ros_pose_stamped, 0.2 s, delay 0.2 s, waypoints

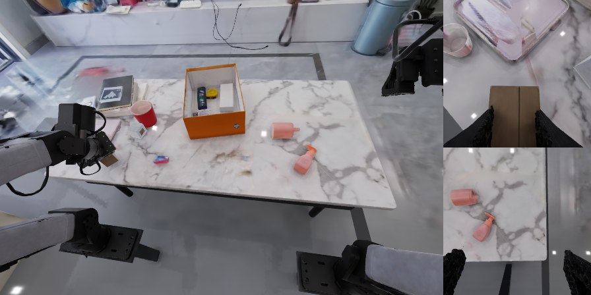R 279 -360 307, 46 -2 -89, -2 -100 1, 94. L 245 399 73, 44 43 -79, 71 -70 2, 34. Camera -41 -76 552, 56 15 -81, 14 -99 -8
right_pose: {position: {x: 0.2789, y: -0.3603, z: 0.3068}, orientation: {x: 0.972, y: -0.010, z: 0.236, w: 0.006}}
right_gripper: {position: 0.0940}
left_pose: {position: {x: 0.2448, y: 0.3989, z: 0.0730}, orientation: {x: -0.871, y: -0.367, z: -0.304, w: 0.119}}
left_gripper: {position: 0.0341}

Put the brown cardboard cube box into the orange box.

right_pose: {position: {x: 0.2787, y: -0.3601, z: 0.3069}, orientation: {x: 0.972, y: -0.010, z: 0.236, w: 0.006}}
left_pose: {position: {x: 0.2524, y: 0.3797, z: 0.1058}, orientation: {x: -0.858, y: -0.390, z: -0.307, w: 0.134}}
left_gripper: {position: 0.0279}
